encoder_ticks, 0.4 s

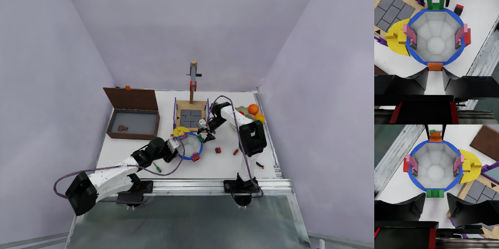R joints 20 112 85 -74 -54 -106, 275 -81 110, -40 71 -58, 87 49 1, 65. L joints -47 56 24 -5 11 9, 179 82 97, 41 -70 -58, -87 -50 0, 40. Camera -132 25 973, 50 -2 -87, -1 -100 2
2276,3327,3014,1206,1436,838,65,1516,2681,2325,1990,2169,2149,40

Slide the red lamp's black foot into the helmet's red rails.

2217,3340,3084,1079,1457,757,64,1516,2680,2325,1990,2169,2149,0
